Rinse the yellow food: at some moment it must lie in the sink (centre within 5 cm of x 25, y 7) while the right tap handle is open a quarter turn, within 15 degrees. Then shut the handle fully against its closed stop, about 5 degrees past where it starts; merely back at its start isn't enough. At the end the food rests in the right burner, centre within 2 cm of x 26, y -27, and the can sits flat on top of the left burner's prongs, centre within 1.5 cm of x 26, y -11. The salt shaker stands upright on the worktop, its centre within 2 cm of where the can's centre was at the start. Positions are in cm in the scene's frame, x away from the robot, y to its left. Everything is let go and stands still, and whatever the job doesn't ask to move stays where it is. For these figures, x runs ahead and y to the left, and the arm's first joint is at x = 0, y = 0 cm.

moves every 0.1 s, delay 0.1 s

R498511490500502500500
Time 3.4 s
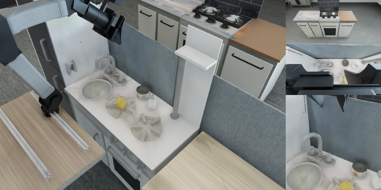C545 R472633463554568550568499427074

R497523481500503501500
R495535472499505501500
R494544467497505503500
R494546469497504503500
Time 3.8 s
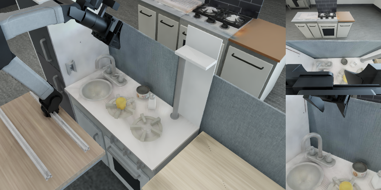C545 R471638458556567548565499424074

R495544470498504503500
R497532480499502502500
R496531481499501502500
R495533480499501502500
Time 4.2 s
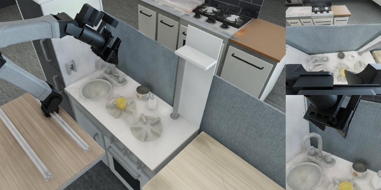C545 R470648449558569544561499421074

R493542473498503502500
R493536479498502503500
R493535479498501503500
R494535478499501502500
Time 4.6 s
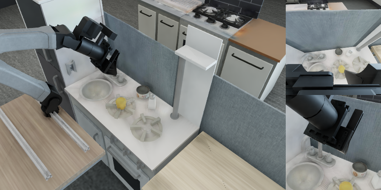C545 R468656442559569541557499418074

R492540473499502503500
R491536479498501503500
R492532483498500503500
R494528486
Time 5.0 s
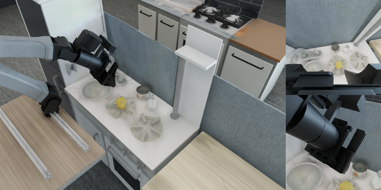C545 R467665434561570538554499416074

R494527485499500502500
R493526487499500503500
R492523490499499503500
R493521491499499503500
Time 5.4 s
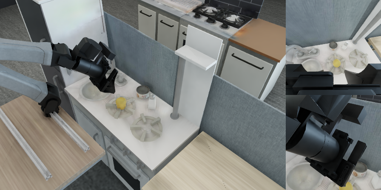C545 R467670430562570536552498415074

R492520492499499503500
R492520492499499504500
R492521492499499504500
R492521492499499504500
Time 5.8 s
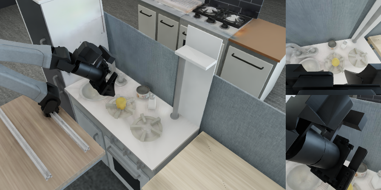C545 R467672428562570536551498414074

R491520494500499504500
R491517496500499504500
R492514498500499503500
R492513498499499503500
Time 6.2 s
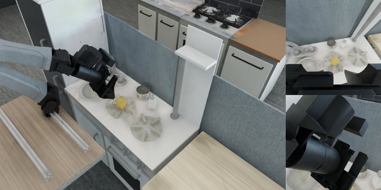C545 R467673427562570536551498414074

R492514498499499504500
R491515498499499504500
R492513498499499504500
R495509499499499503500
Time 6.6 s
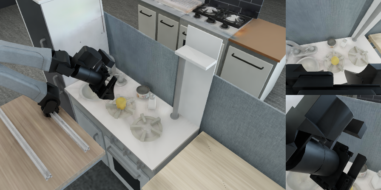C545 R466675426561570536552499414074

R498503499
R499502499
R499502499
R499502500
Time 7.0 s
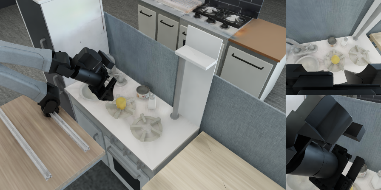C545 R465676426560571536552499415074

R499502500
hold
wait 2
R508511504500500501490
R517522509501500501490
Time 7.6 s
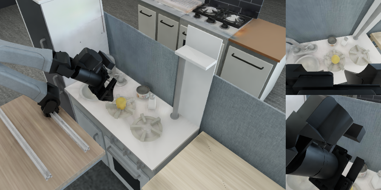C545 R465677426560572536552499415071

R517521509
R520519510
R526509512503500493500
R530506514503500492500
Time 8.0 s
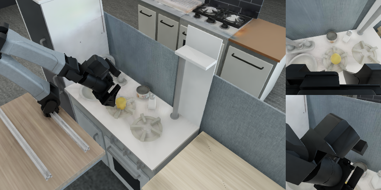C545 R467687427554577534552501415064

R523503511503500493500
R520501511503500494500
R518501510503501494500
R515504509502501496500
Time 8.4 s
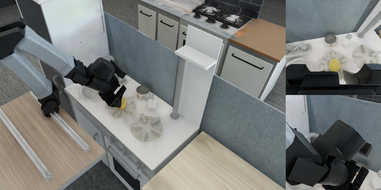C545 R473690429556575535553500415064

R513502509502501496500
R513501508502501496500
R512501507502501497500
R512502507502501497500
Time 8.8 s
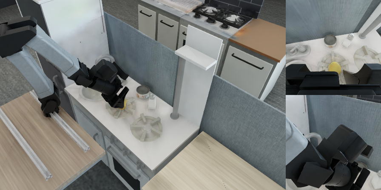C545 R475693430557574536553500415064

R512501507502501497500
R511498506502501497500
R509495506502501497500
R508494506502501497500
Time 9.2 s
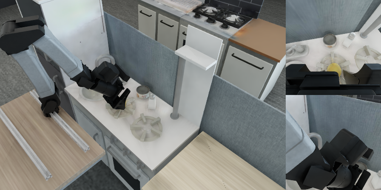C545 R476695430557574536553501415064

R508494506502501497500
R507494505501501497500
R506495505
R506495504
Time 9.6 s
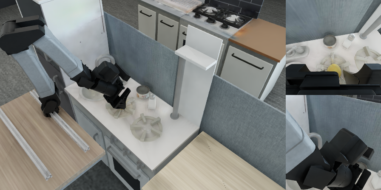C545 R477695431557573536553501415064

R506496502
R505496501
R505497500
R504497500
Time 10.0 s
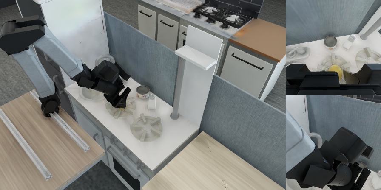C545 R477694432558573537553501415064

R503498499
R502499499
hold
hold
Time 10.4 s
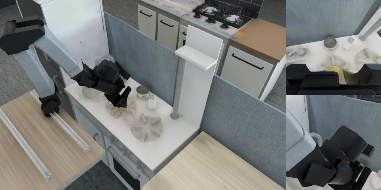C545 R478693432559572537552501415064

hold
hold
hold
R499501500500499501464
R499501500500499501464
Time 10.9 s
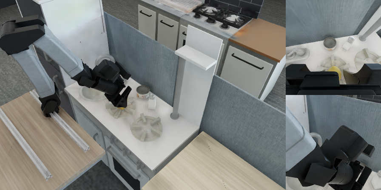C545 R478693432559572536552500415051

R499501500500500501478
R498501500500500501486
R498501500500500501486
R498501500500500501486
R495479498
R491457497
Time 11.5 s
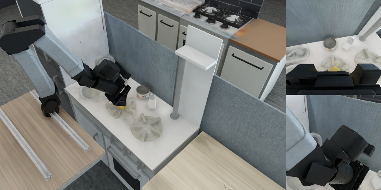C545 R478693432559572536552500415043

R492459497
R494474498
R488501496499500505490
R483514494498500508490
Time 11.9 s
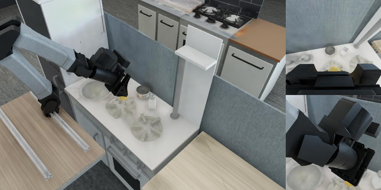C545 R480680433563568538552499415043

R486511495498499506490
R489508496499499504490
R492507498499499503490
R494505498
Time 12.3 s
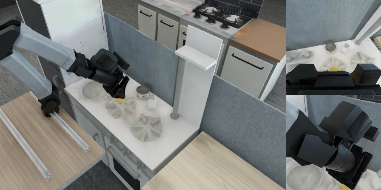C545 R478682432560571537552500415043

R496504499
R497502499
hold
R501498501
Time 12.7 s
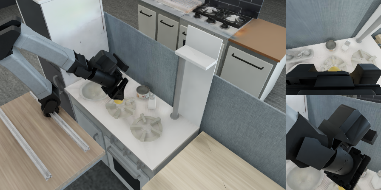C545 R476683431558573536552501415043

R502497501
R502497501
R502498501
R502498501
R501498501
R501498501
R501498501
hold
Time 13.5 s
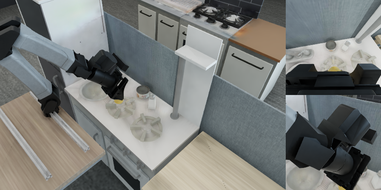C545 R476683431559573536553500415043

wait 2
R489501510501495500490
R477502520501489500490
R472503524501487500490
R468504527500484501490
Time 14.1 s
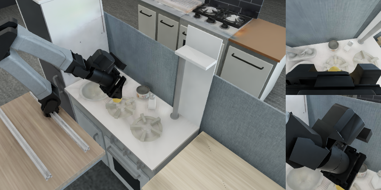C545 R473683434557571540558500418043

R466506526499484502490
R466507523499485502490
R464509523499485502490
R464510523498486503490
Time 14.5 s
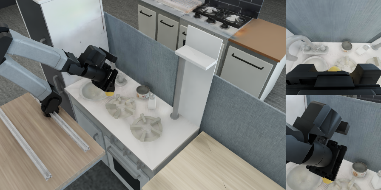C545 R464683444550570551572500430043

R467509521498487503490
R469510521498488502490
R470512521498489502490
R472512521499490501490
